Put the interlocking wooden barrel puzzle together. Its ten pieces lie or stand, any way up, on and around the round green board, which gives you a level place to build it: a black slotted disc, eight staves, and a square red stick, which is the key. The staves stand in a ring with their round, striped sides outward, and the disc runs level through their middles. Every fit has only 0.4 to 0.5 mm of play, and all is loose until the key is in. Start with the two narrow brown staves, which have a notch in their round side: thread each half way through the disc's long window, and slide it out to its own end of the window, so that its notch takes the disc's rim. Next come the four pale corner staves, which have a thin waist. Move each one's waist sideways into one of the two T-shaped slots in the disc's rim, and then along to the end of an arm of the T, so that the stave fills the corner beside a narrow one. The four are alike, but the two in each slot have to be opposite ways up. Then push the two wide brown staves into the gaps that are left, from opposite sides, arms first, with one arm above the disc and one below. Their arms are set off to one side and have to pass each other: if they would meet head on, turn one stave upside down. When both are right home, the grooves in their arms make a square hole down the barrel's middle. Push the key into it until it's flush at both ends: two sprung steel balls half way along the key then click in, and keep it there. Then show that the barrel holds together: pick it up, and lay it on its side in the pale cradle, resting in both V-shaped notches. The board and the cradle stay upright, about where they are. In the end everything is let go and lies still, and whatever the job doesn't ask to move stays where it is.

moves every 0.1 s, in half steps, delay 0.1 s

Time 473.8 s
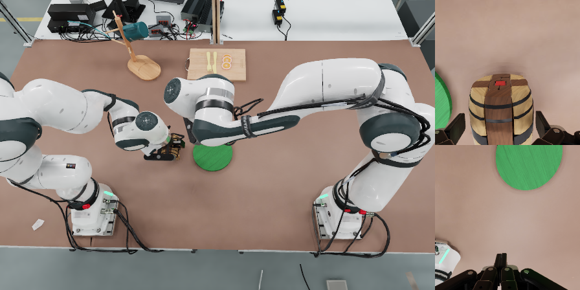C563 R508704370548586514472500596004e587616336 L439760382504598520400502507089e374609329

L490468506506502502500
L488480504
L488490500
L488494500
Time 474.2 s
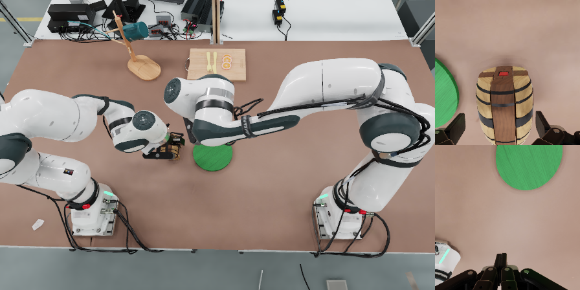C563 R508704370548586514472500596004e587616336 L440756383505597523400503507089e371609322

L488494498
L490494498
L492494498
L494494500
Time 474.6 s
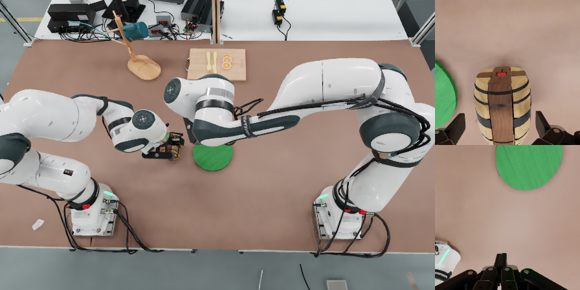C563 R508704370548586514472500596004e587616336 L439756383504597523400502508089e371609322

L496496500
L496498502
hold
hold
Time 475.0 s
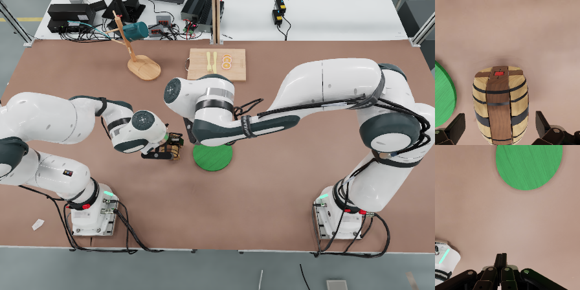C563 R508704370548586514472500596004e587616336 L438755383504597524400502508089e370609320

hold
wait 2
L502492502
L502480504
L502454510
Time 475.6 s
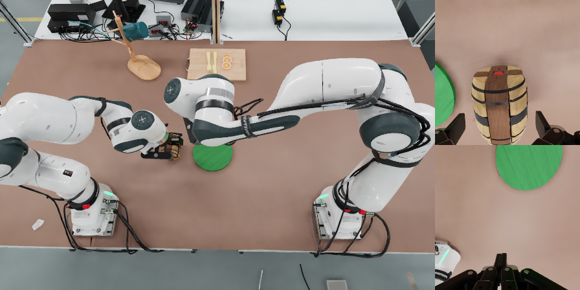C563 R508704370548586514472500596004e587616336 L438755383504597523400502508089e369609319

L504428514
L506408518
L507398520
L504412516
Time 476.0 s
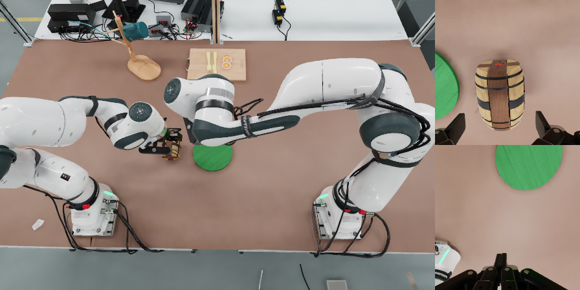C563 R508704370548586514472500596004e587616336 L438745385504597522400502508089e363609313

L502432512
L500462508
L500484504
L502496502
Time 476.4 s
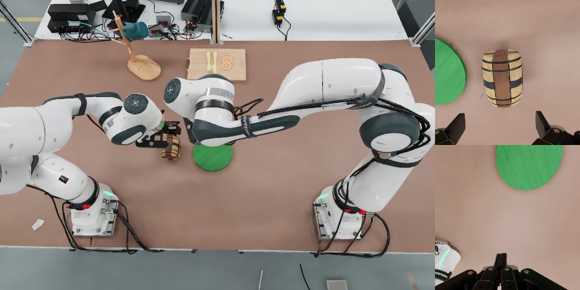C563 R508704370548586514472500596004e587616336 L438736386504597525400502508089e358610306

hold
hold
hold
L504502502
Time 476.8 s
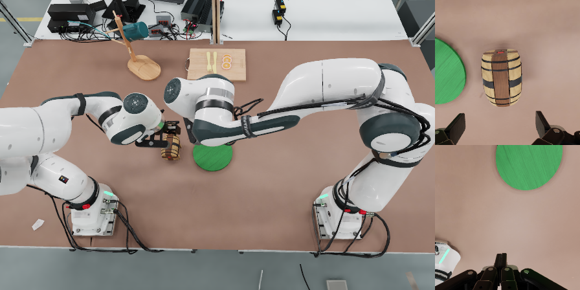C563 R508704370548586514472500596004e587616336 L438736386504597524400502508089e358610306

L504502500
L504504500
L504504500
L504504500
L502504500
L502504500
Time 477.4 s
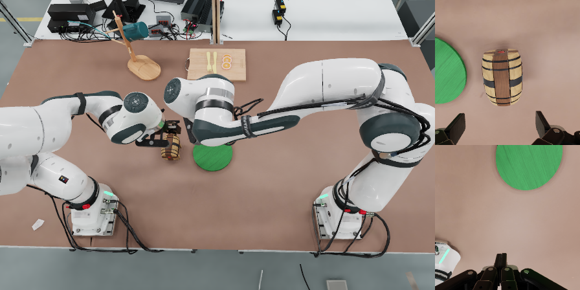C563 R508704370548586514472500596004e587616336 L438736386504597524400502508089e358610306

hold
hold
hold
hold
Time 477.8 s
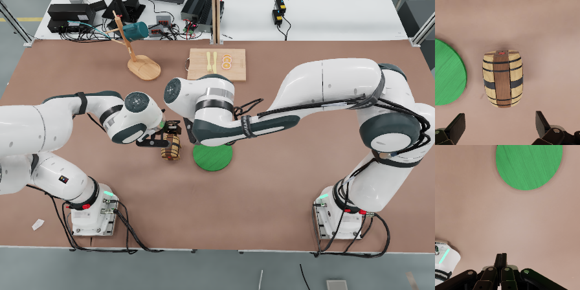C563 R508704370548586514472500596004e587616336 L438736386504597523400502508089e358610307

hold
hold
hold
hold
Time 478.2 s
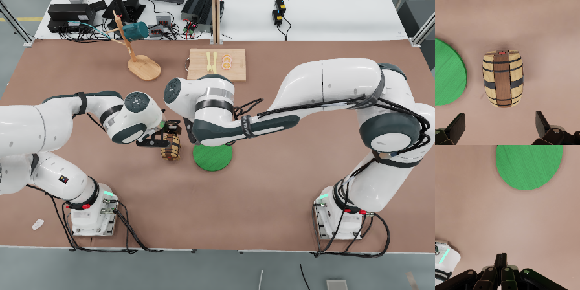C563 R508704370548586514472500596004e587616336 L438736386504597523400502508089e358610307

hold
hold
hold
hold
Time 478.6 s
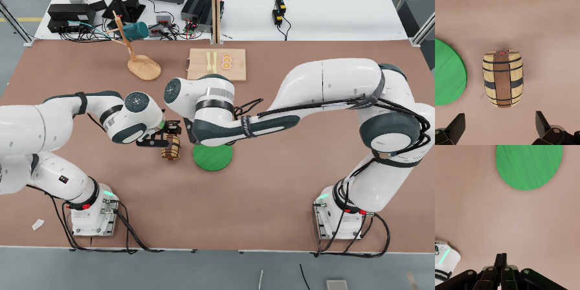C563 R508704370548586514472500596004e587616336 L438736386504597523400502508089e358610307

hold
hold
hold
hold
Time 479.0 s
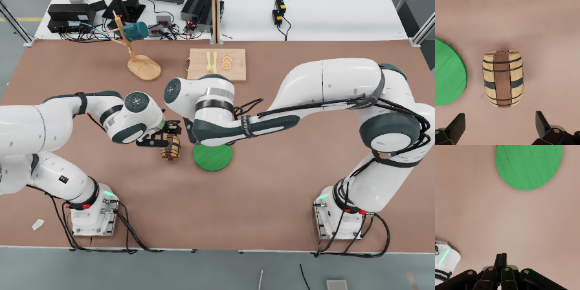C563 R508704370548586514472500596004e587616336 L438736386504597523400502508089e358610307

done
